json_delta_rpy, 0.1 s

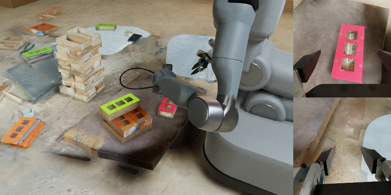R 314 -432 89, 66 10 -74, 29 -95 13, 54. L 305 -29 160, 24 -68 -69, -95 -33 -1, 101. Camera -144 1025 927, 39 -72 -57, -88 -47 0

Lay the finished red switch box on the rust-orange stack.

{"right": {"position": {"x": -1.7, "y": -6.4, "z": -3.4}, "rotation": {"roll": -0.1, "pitch": 0.0, "yaw": -0.7}, "grip": 0.52}, "left": {"position": {"x": -0.2, "y": -4.7, "z": -2.4}, "rotation": {"roll": 0.3, "pitch": 0.2, "yaw": -1.2}}}
